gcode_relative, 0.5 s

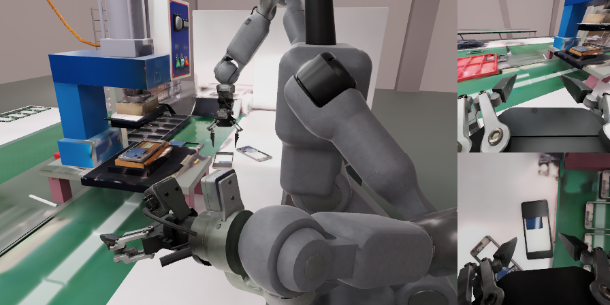R 318 -310 59, -5 31 -95, 99 17 0, 87. L 300 464 203, 90 -35 -27, -37 -93 -2, 88. Camera 34 862 511, 21 -91 -37, -97 -23 1

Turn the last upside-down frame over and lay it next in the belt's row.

T1 G91 G1 X3.6 Y-23.3 Z-2.0 A4.5 B0.5 C0.0 S88.2
